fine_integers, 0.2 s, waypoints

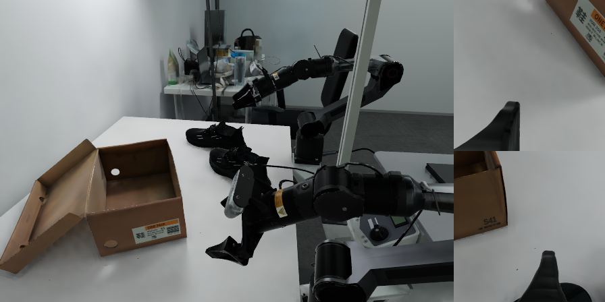R 241 -258 227, 88 13 -46, 14 -99 -2, 66. L 199 256 165, 79 -18 -59, -7 -98 20, 100. Camera 121 661 552, 14 -86 -48, -99 -16 0
24073,-25816,22669,-26079,-1692,-15781,6601,19866,25566,16454,26259,441,12954,10040

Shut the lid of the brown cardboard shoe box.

27158,-24522,24092,-26442,-2729,-15107,6556,21736,24918,17569,25924,1788,11664,10040
